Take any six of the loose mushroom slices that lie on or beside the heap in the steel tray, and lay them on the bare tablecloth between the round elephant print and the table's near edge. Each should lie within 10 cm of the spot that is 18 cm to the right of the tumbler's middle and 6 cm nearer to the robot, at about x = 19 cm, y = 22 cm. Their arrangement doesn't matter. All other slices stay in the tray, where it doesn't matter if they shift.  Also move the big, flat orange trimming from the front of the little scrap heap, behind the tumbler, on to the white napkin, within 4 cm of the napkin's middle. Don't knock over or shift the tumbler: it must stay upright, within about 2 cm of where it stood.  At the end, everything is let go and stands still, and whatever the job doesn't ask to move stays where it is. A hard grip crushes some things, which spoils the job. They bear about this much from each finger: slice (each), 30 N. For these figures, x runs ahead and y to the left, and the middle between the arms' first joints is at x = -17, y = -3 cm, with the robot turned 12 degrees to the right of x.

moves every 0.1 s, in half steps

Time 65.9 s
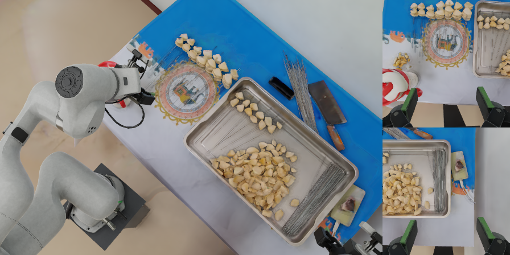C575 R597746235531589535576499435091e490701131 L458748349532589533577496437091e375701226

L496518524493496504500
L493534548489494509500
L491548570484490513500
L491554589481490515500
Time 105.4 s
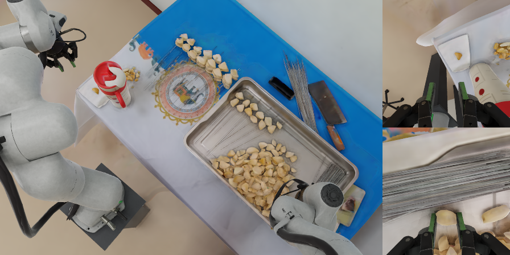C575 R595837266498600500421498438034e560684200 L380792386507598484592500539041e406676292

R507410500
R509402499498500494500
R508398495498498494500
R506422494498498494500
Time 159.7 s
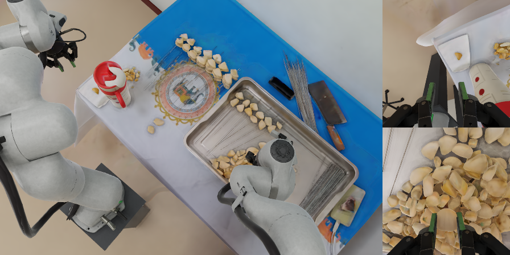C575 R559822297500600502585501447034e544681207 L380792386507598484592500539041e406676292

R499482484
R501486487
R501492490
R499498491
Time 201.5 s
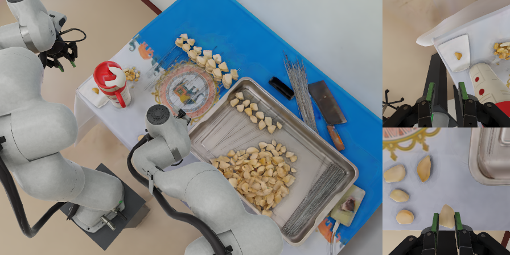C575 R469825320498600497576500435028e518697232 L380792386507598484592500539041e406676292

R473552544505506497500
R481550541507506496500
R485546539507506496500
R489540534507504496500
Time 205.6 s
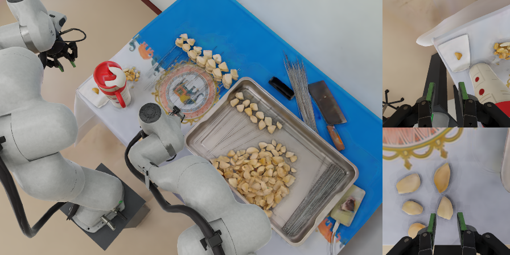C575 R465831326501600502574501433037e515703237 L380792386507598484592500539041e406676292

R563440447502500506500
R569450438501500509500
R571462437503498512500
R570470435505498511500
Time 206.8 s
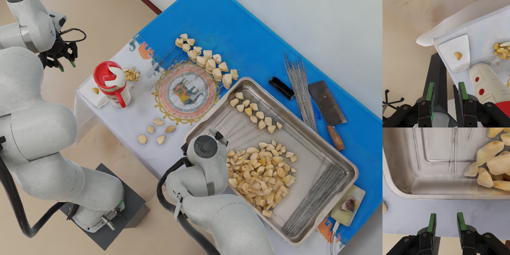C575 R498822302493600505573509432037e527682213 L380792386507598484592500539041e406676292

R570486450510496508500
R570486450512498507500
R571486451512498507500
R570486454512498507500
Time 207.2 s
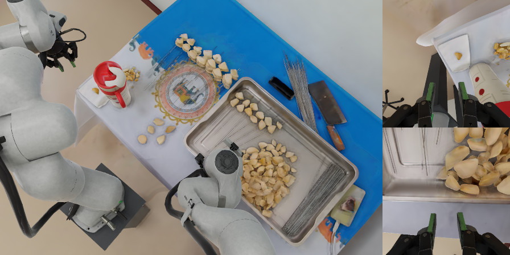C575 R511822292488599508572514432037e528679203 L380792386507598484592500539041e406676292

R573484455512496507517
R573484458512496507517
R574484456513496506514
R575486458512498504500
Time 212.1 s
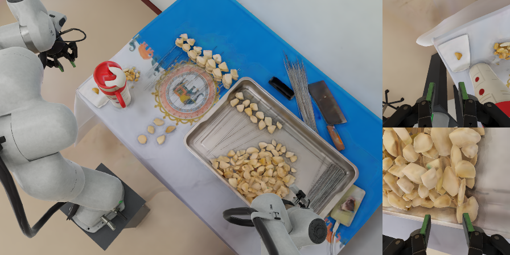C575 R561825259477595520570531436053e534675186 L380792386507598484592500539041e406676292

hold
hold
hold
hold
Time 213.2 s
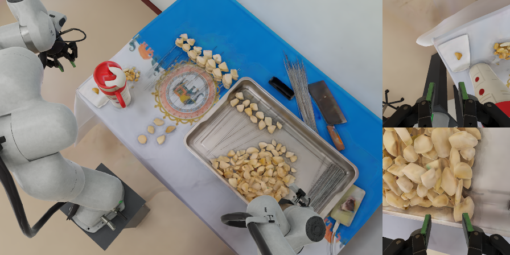C575 R562824258481596518574526438052e533675184 L380792386507598484592500539041e406676292

R522494479488496482495
R517498482491498487500
R516502485492498488500
R518504484492498488500
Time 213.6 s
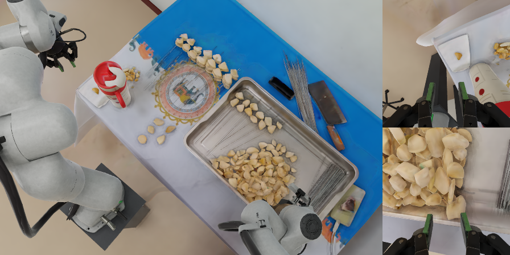C575 R565823256488598514577519439047e531674182 L380792386507598484592500539041e406676292

R520506482491498489500
R518508484491498489500
R514506488493498493500
R509504492496500493500
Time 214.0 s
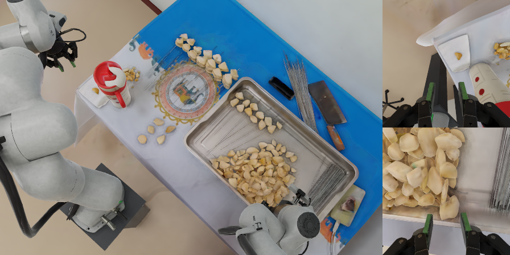C575 R567824254492599511579513440047e530674183 L380792386507598484592500539041e406676292

R507504496
R507502496
R507502496
R507502496
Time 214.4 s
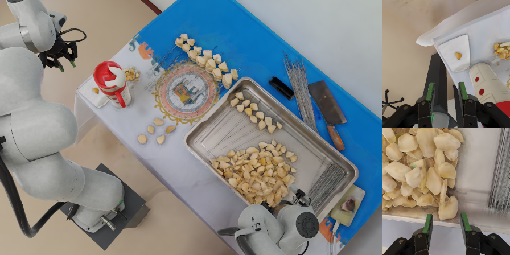C575 R567824254493599511579512440047e530674183 L380792386507598484592500539041e406676292

R505502497
hold
hold
hold
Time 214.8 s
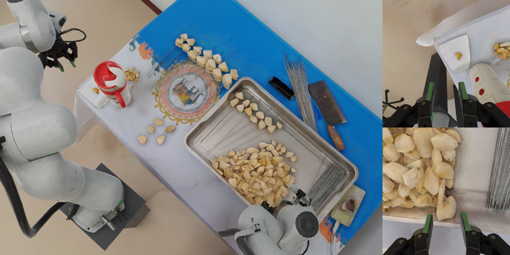C575 R567824254494599510579511439047e530674183 L380792386507598484592500539041e406676292

hold
R498508501
R497514499
R496516501
R497520502
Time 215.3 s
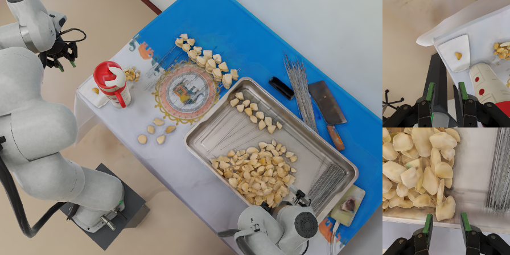C575 R568825253494599510579510439047e531674183 L380792386507598484592500539041e406676292

R495522503
R494522506498500501500
R493524507
R494524509
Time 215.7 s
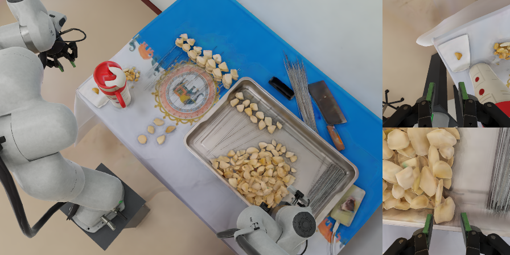C575 R567828253495599509579509439047e532675186 L380792386507598484592500539041e406676292

R494518509
R495516510
R493514512
R494514513
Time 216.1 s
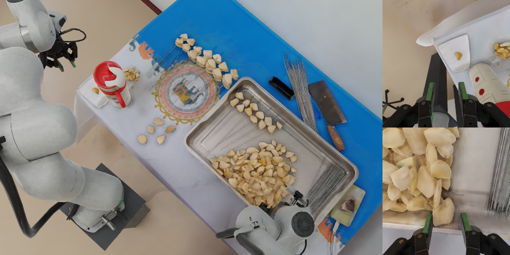C575 R567829252495600508579509439047e534675188 L380792386507598484592500539041e406676292

R493514514
R493514514
R493514514
R491514515
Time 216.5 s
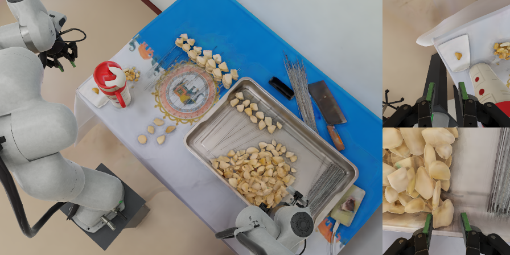C575 R568831252496600508579509439047e535675190 L380792386507598484592500539041e406676292

R491516515
R491514515
R490512514
R492510513
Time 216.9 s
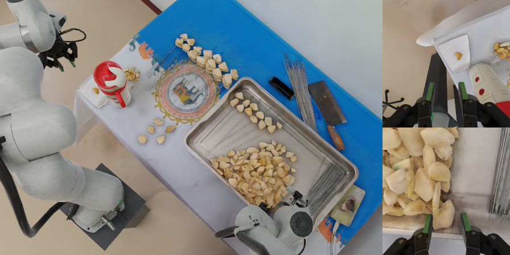C575 R568832253496600509578509438047e535676191 L380792386507598484592500539041e406676292

R492508513
R492506513501496504500
R492506513501496504500
R492506510
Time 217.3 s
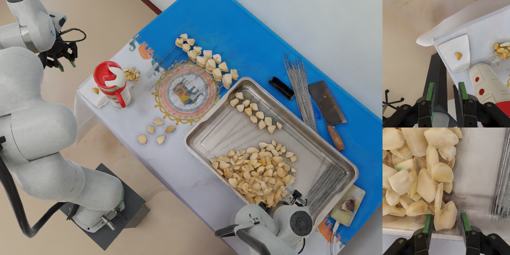C575 R567832254495599509579509439047e536676192 L380792386507598484592500539041e406676292

R494504506
R499502503
hold
hold
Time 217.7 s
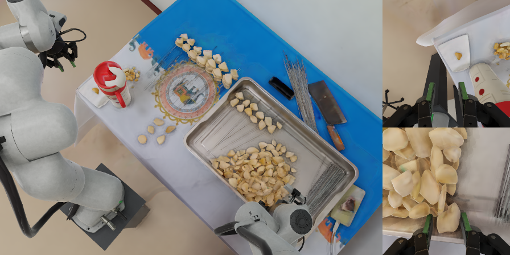C575 R566833255494599509579510440047e536676193 L380792386507598484592500539041e406676292

hold
hold
hold
hold
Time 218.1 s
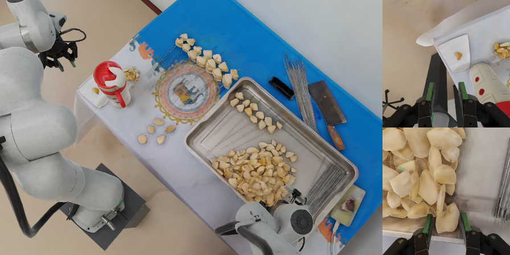C575 R567833254494599509579510439047e536676193 L380792386507598484592500539041e406676292

hold
hold
hold
hold
R499498498500500500490
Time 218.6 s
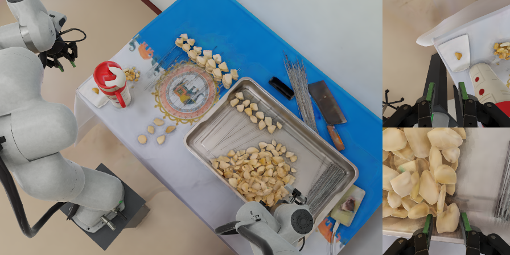C575 R567833254493599508579510439046e536676193 L380792386507598484592500539041e406676292

R499498498500500500490
R499498498500500500492
hold
hold
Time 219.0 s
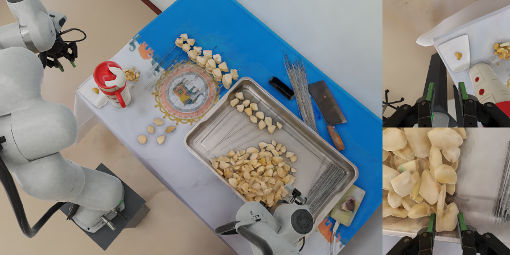C575 R567833254493599508579510439037e536676193 L380792386507598484592500539041e406676292

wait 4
R499500498500500500505
R499500498500500500505
hold
hold
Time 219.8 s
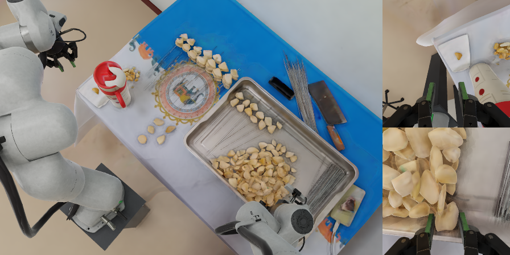C575 R567832255493599509579510439042e536676193 L380792386507598484592500539041e406676292

R499500498500500500494
R499500498500500500494
R499500498500500500495
hold
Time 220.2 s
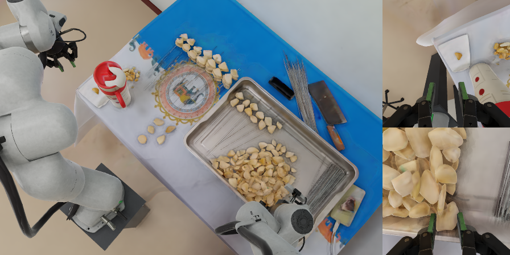C575 R566832254493599508579510439036e536676193 L380792386507598484592500539041e406676292

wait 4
R502500499500500500505
R502500499500500500505
hold
hold
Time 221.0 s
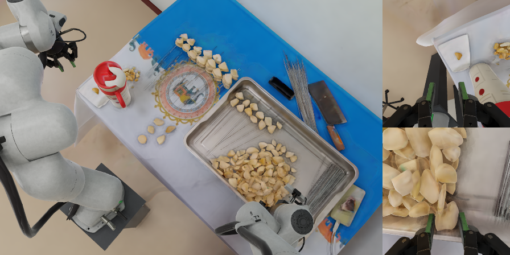C575 R566832254493599509579510439042e536676193 L380792386507598484592500539041e406676292

R500500500500500500494
R500500500500500500494
R500500500500500500495
R502502499
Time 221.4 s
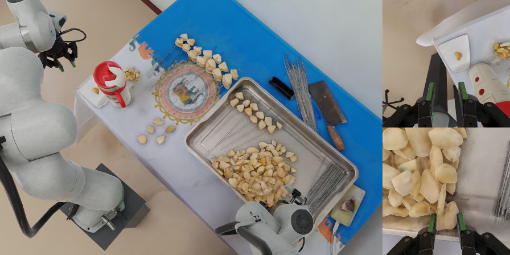C575 R566832254493599509579510439036e536676193 L380792386507598484592500539041e406676292

hold
hold
hold
hold
R500500500500500500505
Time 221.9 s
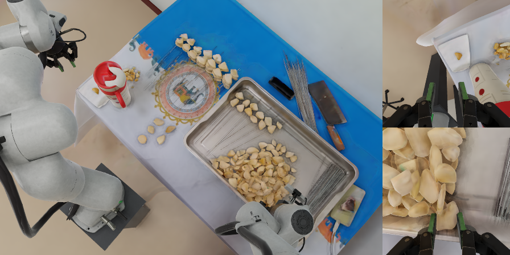C575 R566832254493599509579511439036e536676193 L380792386507598484592500539041e406676292

R500500500500500500505
hold
R498502501
R498500501500500500494
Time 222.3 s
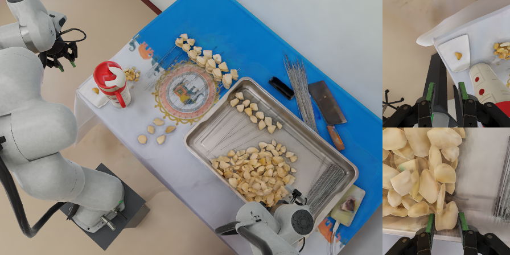C575 R567832254493599509579511439040e536676193 L380792386507598484592500539041e406676292

R498500501500500500494
R498500501500500500495
R500502500
R500502500
R500502500
R500502500
R500502500
R500500500500500500505
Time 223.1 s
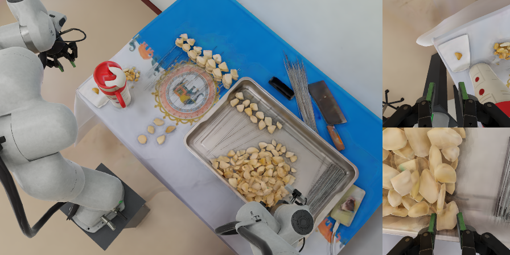C575 R567832254493599509579511439035e536676193 L380792386507598484592500539041e406676292

R500500500500500500505
R500500500500500500505
R498502501
R498500501500500500494
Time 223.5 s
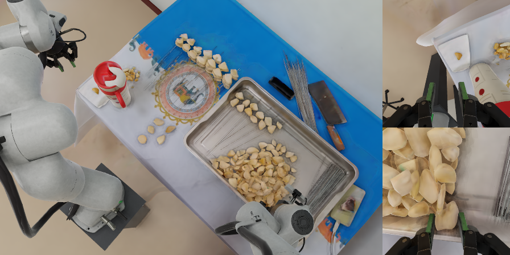C575 R567832254493599509579511439040e536676193 L380792386507598484592500539041e406676292

R500500500500500500494
R500500500500500500495
R498500501
R498500501
R498500501
R498502501
R498500501
R500494500
R499486498
R499472498
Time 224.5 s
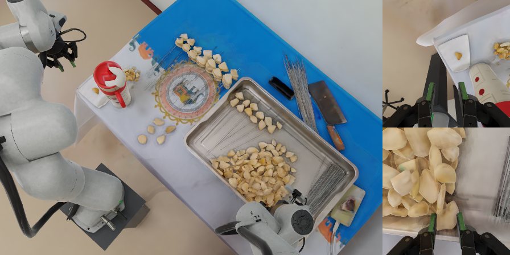C575 R567832254493599509579511439035e536676193 L380792386507598484592500539041e406676292

R498458497
R499444496
R501436494
R504444495
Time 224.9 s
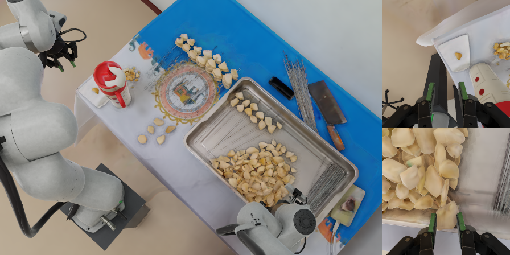C575 R565828254491599508579512440035e533675187 L380792386507598484592500539041e406676292

R507456496
R510472493
R508484490
R508490490
